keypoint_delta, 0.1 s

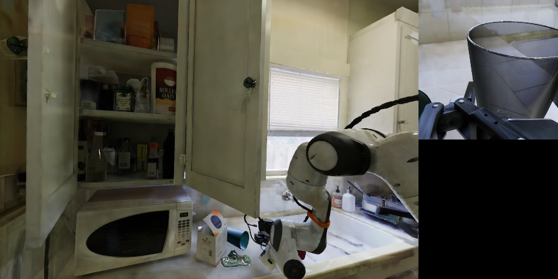R 318 493 869, 9 21 97, 100 -1 -9, 88. Camera 743, 0 1 100, 100 -3 0

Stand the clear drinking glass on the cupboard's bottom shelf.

R498501500494500499503501499
